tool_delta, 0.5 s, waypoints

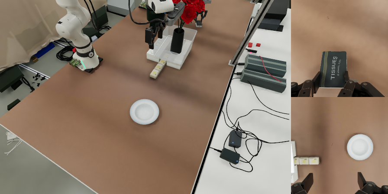R 37 446 622, 2 100 -2, -48 -1 -88, 88. L 495 817 1474, -1 87 -49, -100 -3 -3, 49. Camera 872, -2 81 58, 100 2 0

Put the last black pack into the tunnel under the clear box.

R500500500500500500499 L602666584473509548501
